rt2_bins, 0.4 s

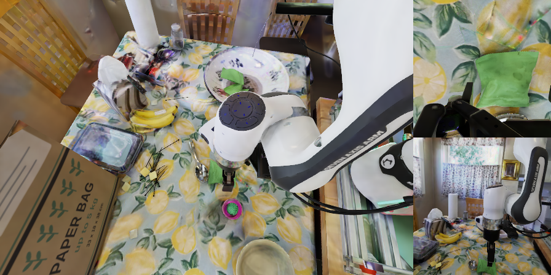R 413 38 54, -2 -4 -100, -12 99 -4, 88. Camera 441 230 638, 9 -44 -89, -98 -20 1

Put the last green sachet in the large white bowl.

0 128 128 128 128 128 128 0
